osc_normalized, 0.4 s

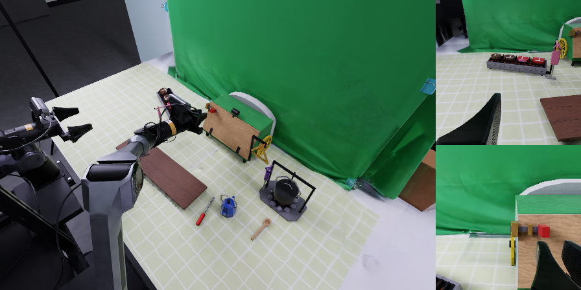R 508 54 152, 98 5 -20, 5 -100 0, 19. L 181 297 168, 98 1 -19, 1 -100 -3, 100. Camera 125 -444 698, 45 48 -75, 74 -68 0

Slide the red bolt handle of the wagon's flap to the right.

[0.163, 0.005, -0.042, 0.001, 0.001, 0.004, 0.60, 0.000, 0.000, 0.000, 0.000, 0.000, 0.000, -1.00]
